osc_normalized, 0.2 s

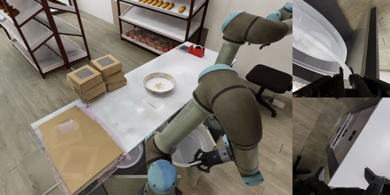R 113 -891 689, 31 -6 -95, 83 50 24, 88. L -23 48 339, 57 56 -60, -81 51 -29, 14. Camera -142 542 1275, 51 -52 -68, -71 -70 0

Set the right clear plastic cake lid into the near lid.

[0.000, 0.000, 0.000, 0.000, 0.000, 0.000, -1.00, 0.357, 0.071, -0.167, -0.004, 0.000, -0.238, 1.00]
